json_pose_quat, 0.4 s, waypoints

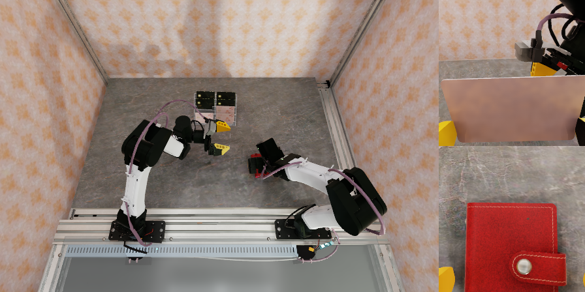R 260 -186 37, 48 6 -88, 12 -99 0, 92. L 335 -30 119, -8 -100 0, -100 8 2, 84. Camera -160 1 943, 49 0 -87, -1 -100 0
{"right": {"position": [0.260, -0.186, 0.037], "rotation": [0.015, -0.967, -0.059, -0.248], "gripper": 0.092}, "left": {"position": [0.335, -0.030, 0.119], "rotation": [0.522, 0.486, -0.514, 0.475], "gripper": 0.084}}

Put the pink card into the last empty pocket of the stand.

{"right": {"position": [0.278, -0.161, 0.085], "rotation": [0.081, -0.920, -0.168, -0.344], "gripper": 0.093}, "left": {"gripper": 0.080}}
